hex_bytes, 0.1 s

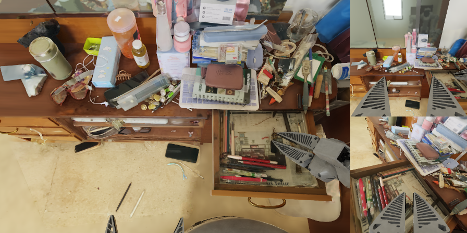R 278 634 182, -45 70 56, 56 -26 78, 19. L -76 448 -28, 3 37 93, 100 -1 -3, 119. Camera 717, -5 92 38, 100 5 0

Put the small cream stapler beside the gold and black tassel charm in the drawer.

8718D080F7AA7E190FD3D80080080080080080001D
